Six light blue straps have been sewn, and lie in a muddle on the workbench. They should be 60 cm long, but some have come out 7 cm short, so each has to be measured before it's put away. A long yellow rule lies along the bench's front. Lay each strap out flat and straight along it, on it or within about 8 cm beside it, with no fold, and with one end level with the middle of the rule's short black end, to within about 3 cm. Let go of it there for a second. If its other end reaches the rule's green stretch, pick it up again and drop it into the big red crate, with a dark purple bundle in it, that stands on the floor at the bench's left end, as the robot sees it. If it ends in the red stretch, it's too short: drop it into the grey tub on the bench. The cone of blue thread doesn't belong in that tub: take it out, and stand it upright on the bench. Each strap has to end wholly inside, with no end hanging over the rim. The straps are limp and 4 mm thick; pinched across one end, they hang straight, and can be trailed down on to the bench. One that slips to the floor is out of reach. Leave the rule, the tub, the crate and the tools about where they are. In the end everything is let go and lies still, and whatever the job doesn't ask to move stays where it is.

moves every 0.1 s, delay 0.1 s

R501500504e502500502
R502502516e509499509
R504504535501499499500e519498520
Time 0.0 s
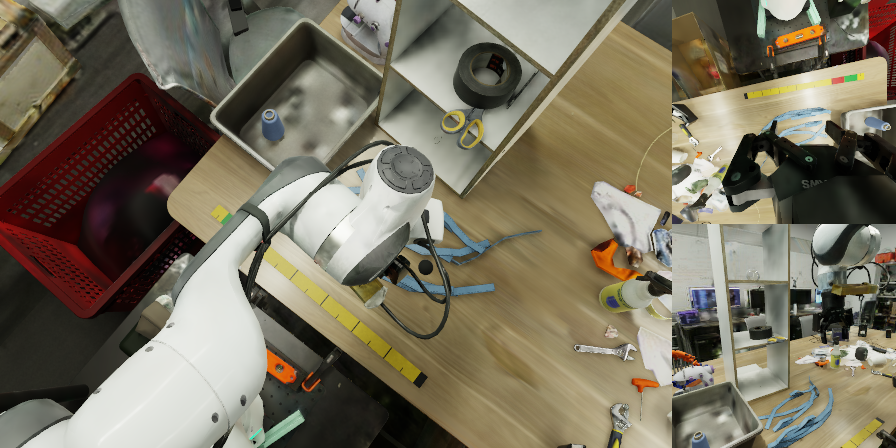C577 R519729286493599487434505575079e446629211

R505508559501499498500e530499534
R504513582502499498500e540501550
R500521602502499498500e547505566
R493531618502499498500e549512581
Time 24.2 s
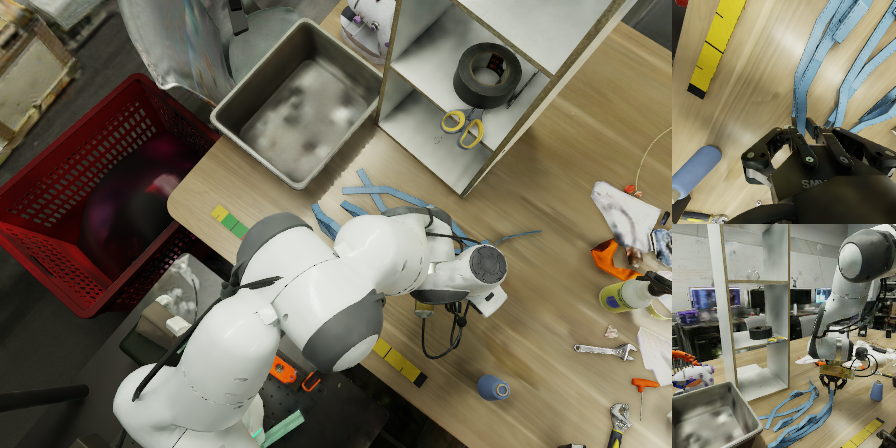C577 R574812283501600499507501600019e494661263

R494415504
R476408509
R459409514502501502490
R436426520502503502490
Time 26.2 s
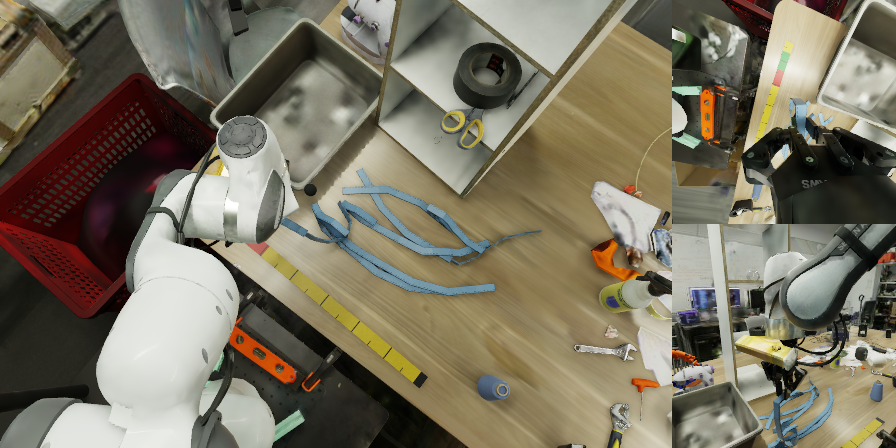C577 R470754322502600501536498593019e455629219

R421486562498510502490
R420489565498510502490
R419490566497509503490
R420483566497509503490
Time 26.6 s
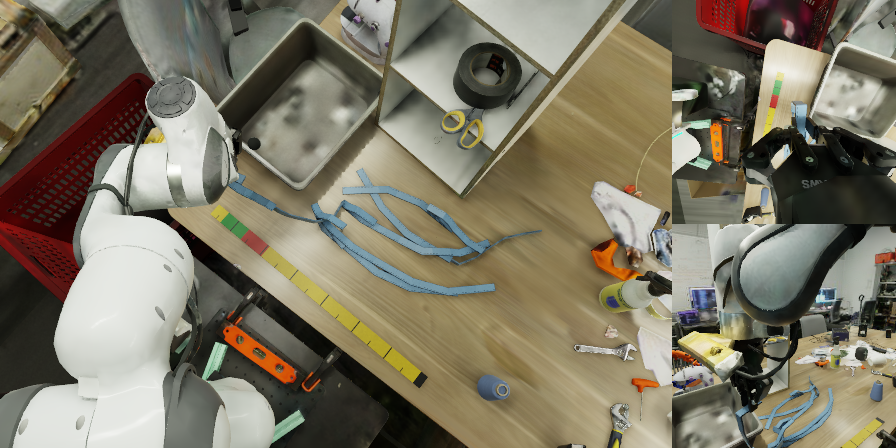C577 R445748339503600502544497590019e450630229

R421475565497509503490
R429460559497509504490
R435449553497509504490
R449437542497509504490
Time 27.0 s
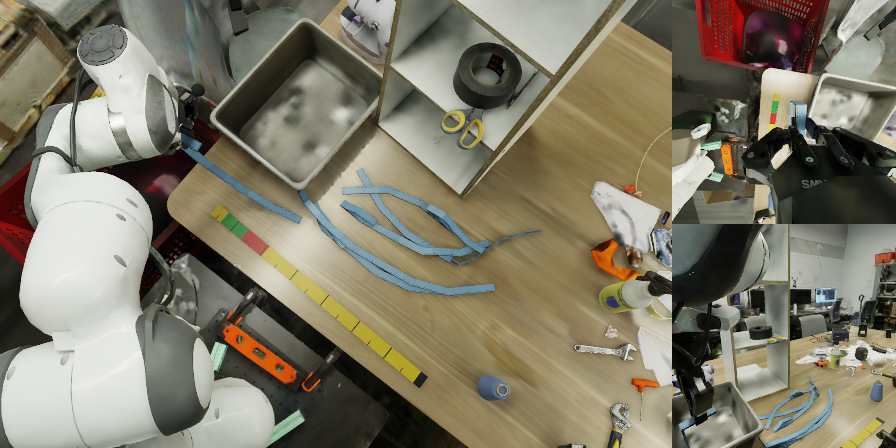C577 R427736353504600502552496586019e446632237

R459429534497508504490
R470423525497508504490
R477420518497508505490
R481421514497507505490
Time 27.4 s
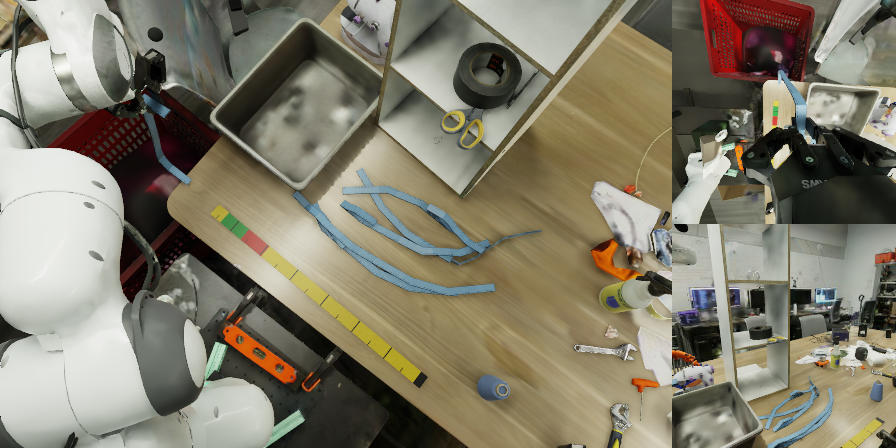C577 R422715358504600502558496581019e445632239

R482422511497506505490
R482436509497505505490
R482450508498503505490
R481470509497502505490
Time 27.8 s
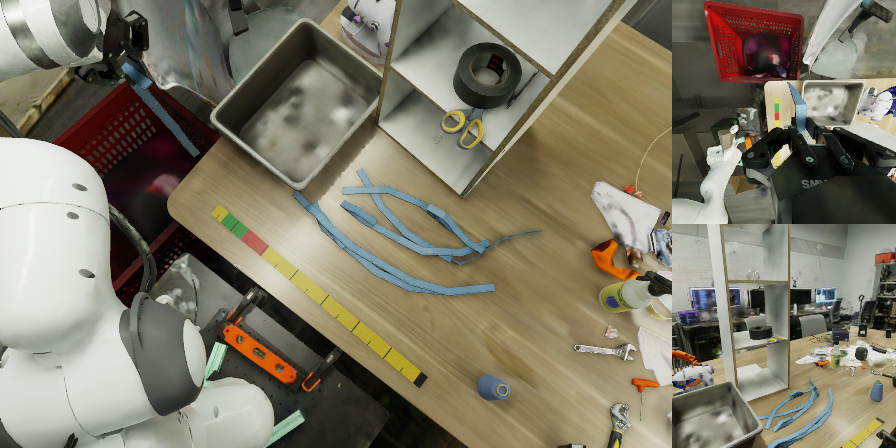C577 R422693358504600502563496577019e445632239

R481484509497501505490
R481494510497500505490
R481500510497499505490
R481502509497499505490
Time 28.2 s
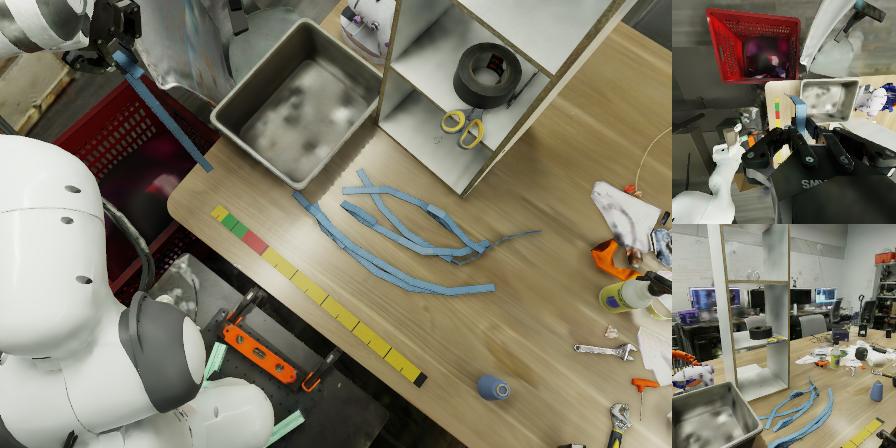C577 R422688358504600502565496576019e445633240

R481503508497499505490
R481502508497498505490
R481502508497498505490
R485500508498498504490
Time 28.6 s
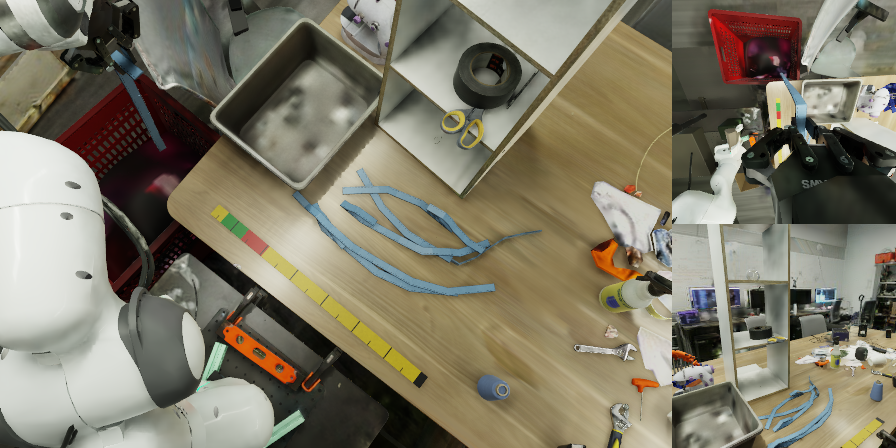C577 R420689358503600500565498576019e444633242

R491499508499499503490
R496497505
R500496502
R502496500
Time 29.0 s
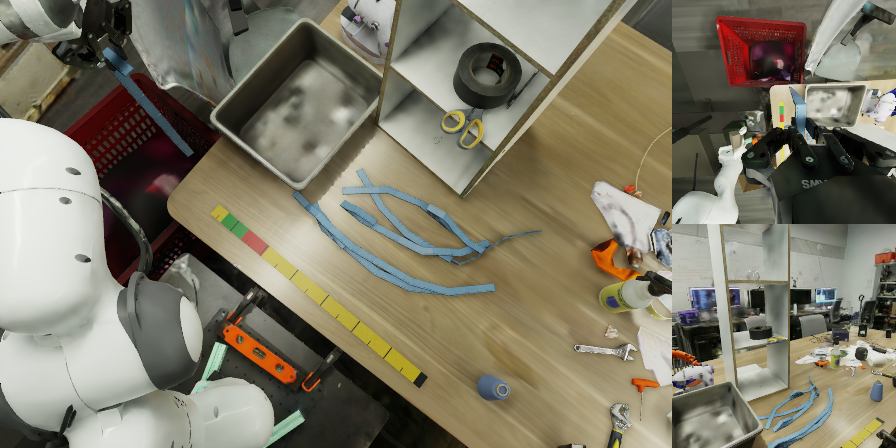C577 R417689361500600499565501576019e443634245

R503498499
R502500498
R501501498
R501501498
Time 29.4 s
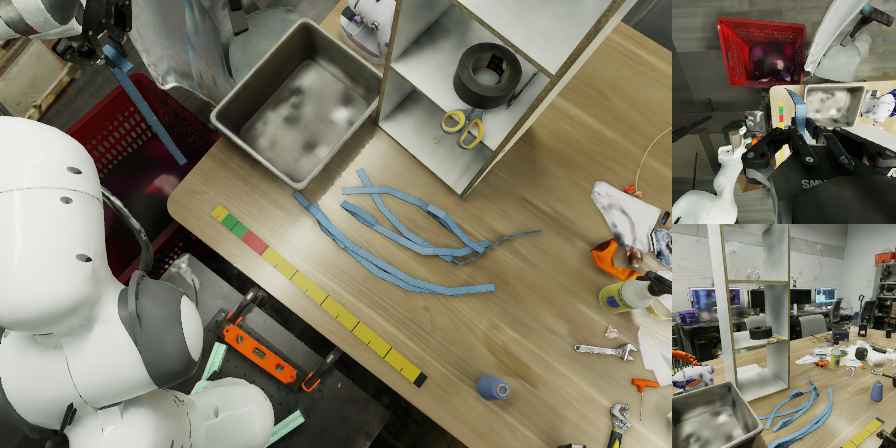C577 R417688361500600499564501577019e443635245

R500501497
R500501497
R500501497
R501501498
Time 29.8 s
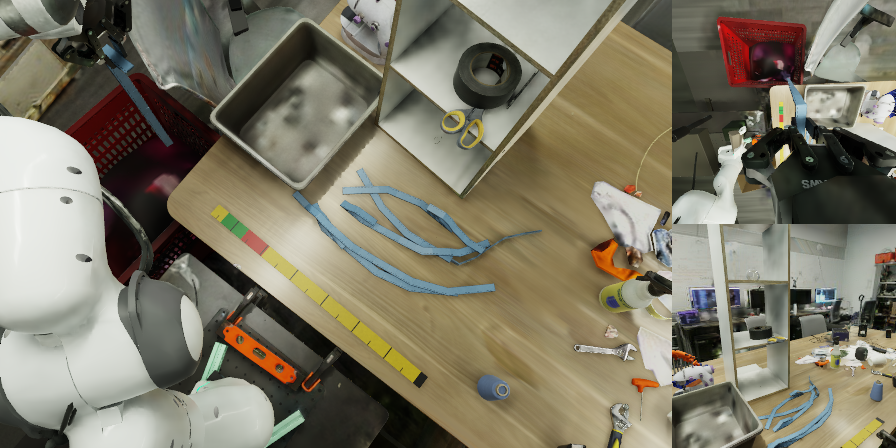C577 R417688361500600499564501577019e443635245

R501501498
R501501498
R501500498
hold
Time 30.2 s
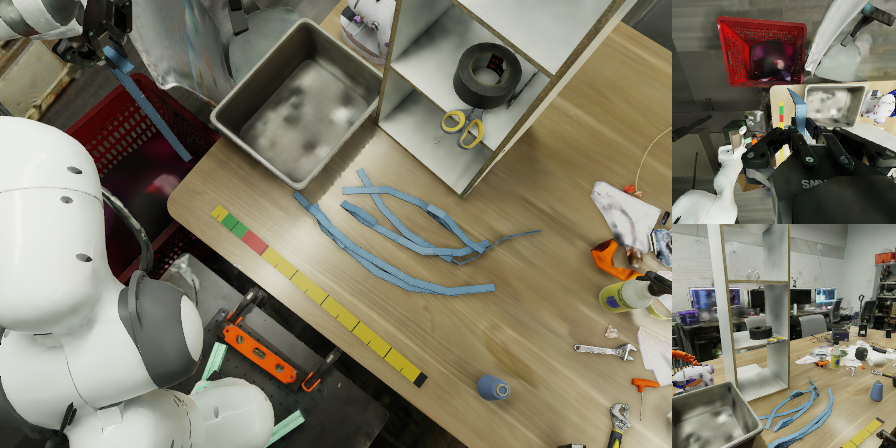C577 R417689361500600499564501577019e443634245

hold
hold
hold
hold
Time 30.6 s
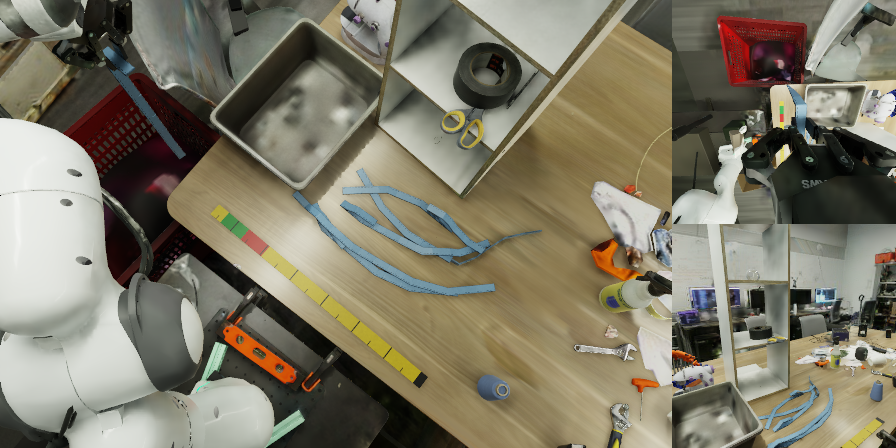C577 R418689360500600499564501577019e444634244

hold
R500501502
R500501502
R500500502
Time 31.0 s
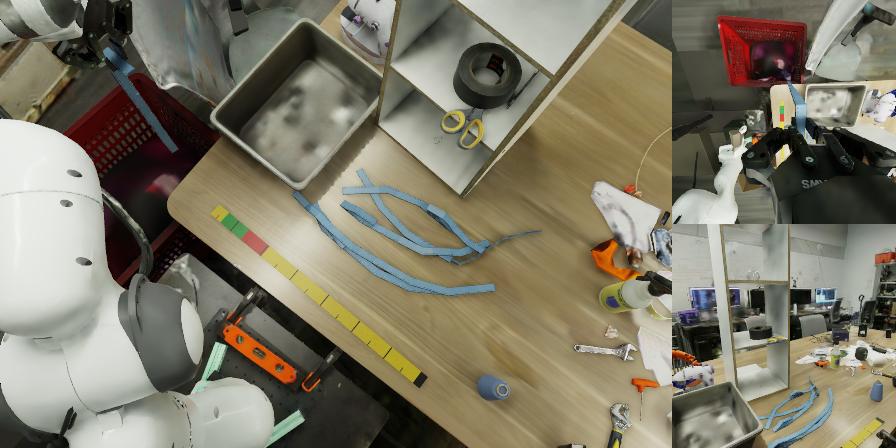C577 R418689360500600499564501577019e444634244

R500500502
R500500502
R499500502
R511502492500500499490
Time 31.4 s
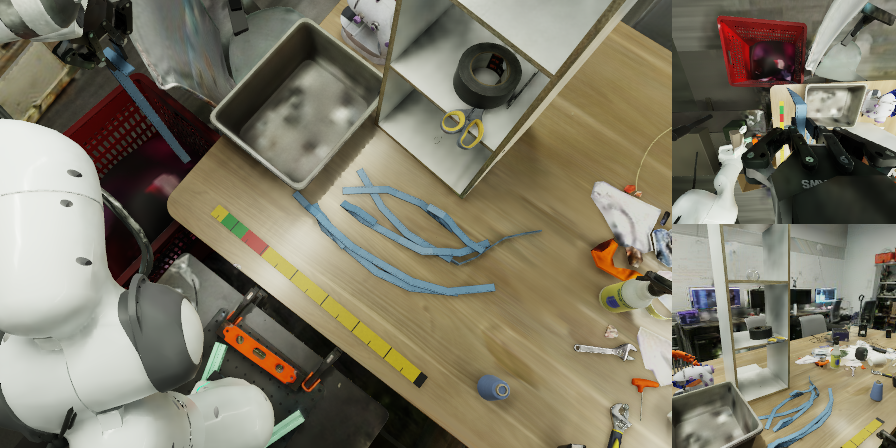C577 R418689360500600499564501577019e444634243

R523504483499500498490
R540519470498500497490
R553532460498499496490
R563548451497499494490
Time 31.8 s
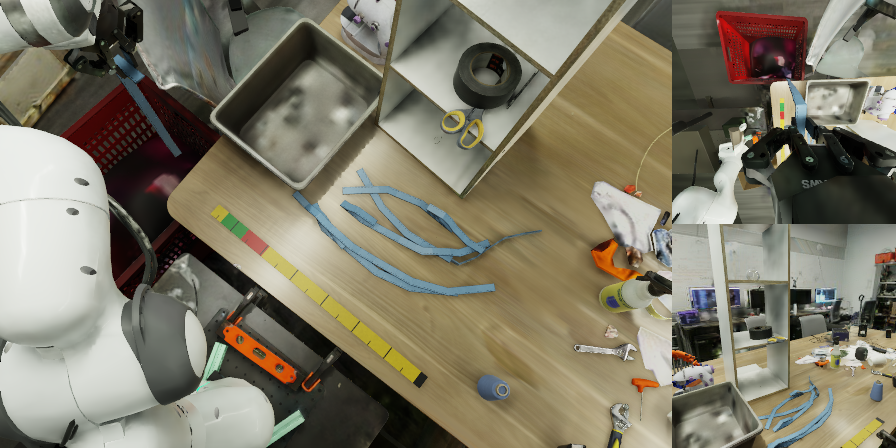C577 R427694354501600496565502576019e446632237

R568559445497499493490
R568566442497499493490
R566569442497498494490
R564569443498498494490
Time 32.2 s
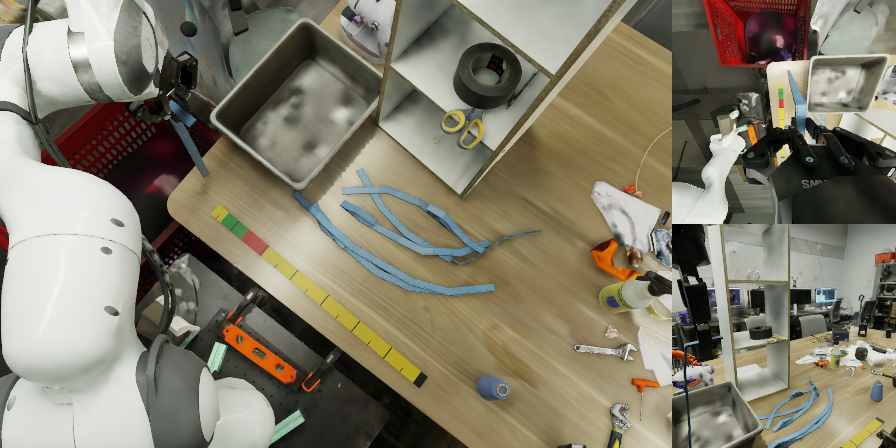C577 R446714339506599492566502575019e450630226

R562568445498498494490
R561565446498498494490
R560562448498497494490
R559558450498497494490
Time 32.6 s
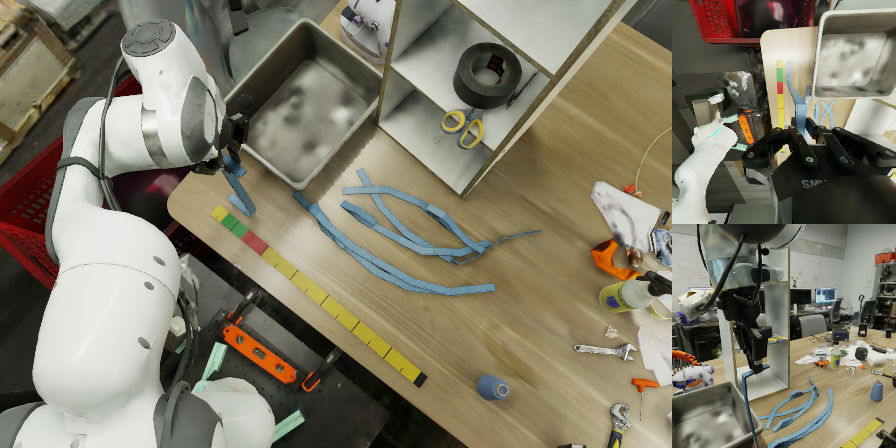C577 R462733326510599488566502575019e452629220

R559556451498497494490
R559555452498498495490
R559555453498498495490
R559555453497497495490
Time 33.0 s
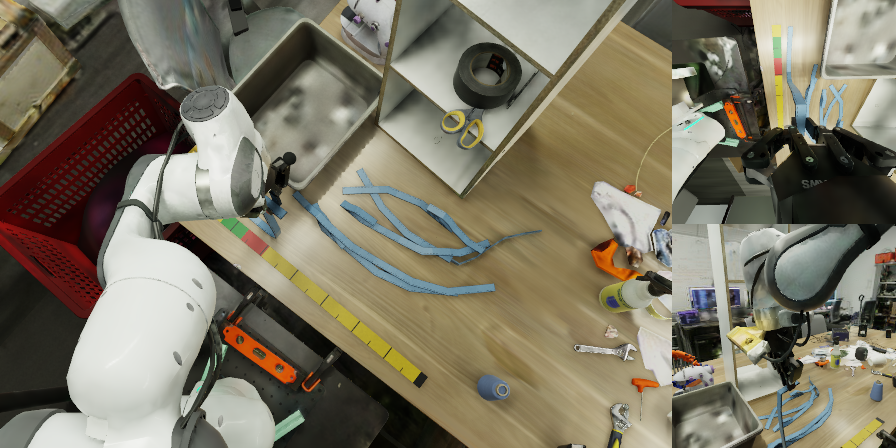C577 R479751311515598485566501575019e454629217

R559556454497497494490
R559557455498497496490
R560559456499498498490
R560560456501498502490
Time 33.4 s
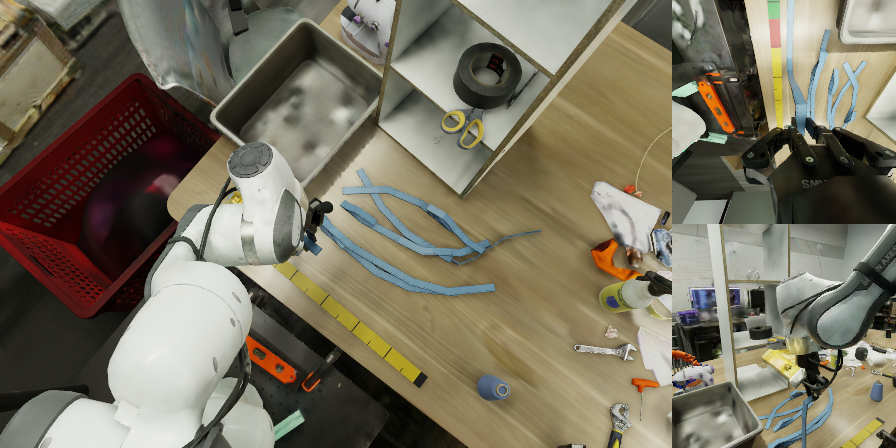C577 R496768297518597484566500575019e457629220

R562560456503498504490
R563560455504497505490
R564560454504497505490
R564561453503497505490
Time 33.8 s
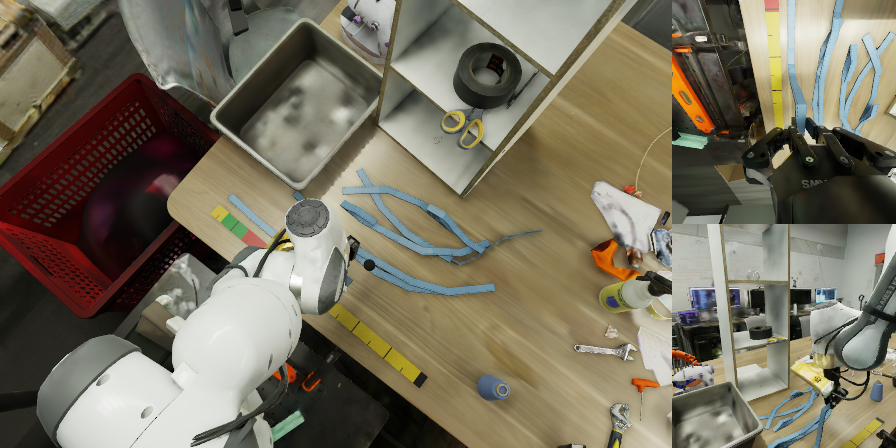C577 R512785283512599491566499575018e464632229

R563563453503497506490
R563565454503497506490
R563566455503497506488
R558560463502497506495
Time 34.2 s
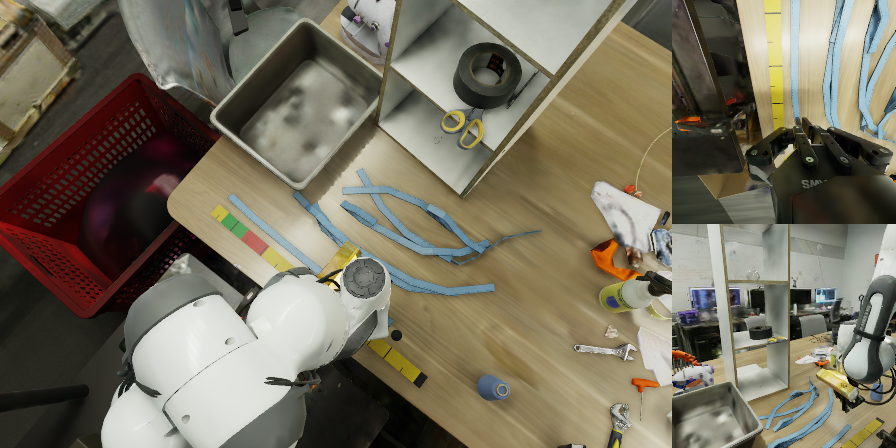C577 R528801267506600496566499575000e479639239

R553555469502497505500
R500500500500500500500
R500500500500500500500
R490491510
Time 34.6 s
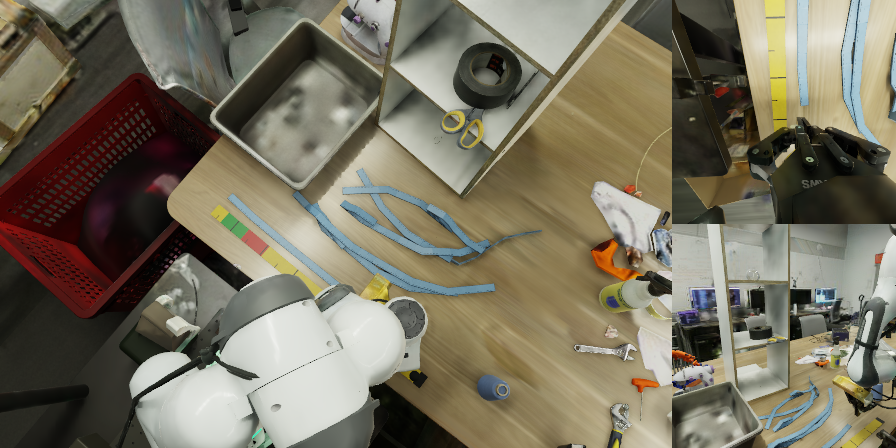C577 R537811259503600497566500576000e493646240

R492490508
R497492503
R499494501
R499496501
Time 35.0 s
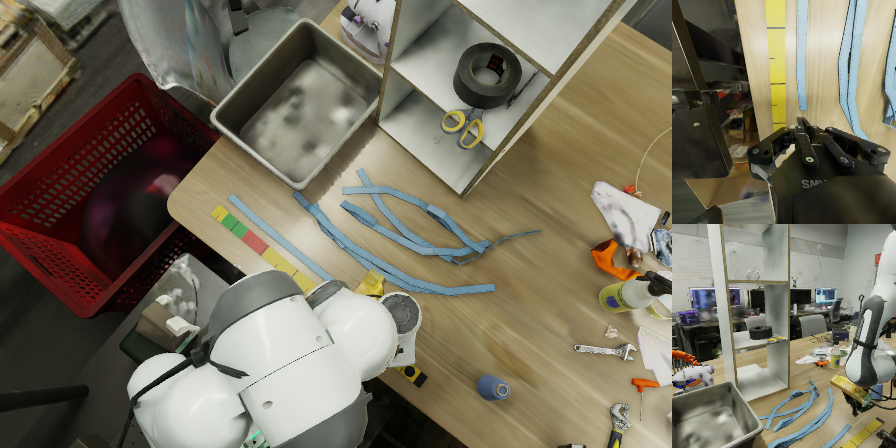C577 R536809260504600498565499576000e491645241

R499497501
R499497501
R499497500
R499498499
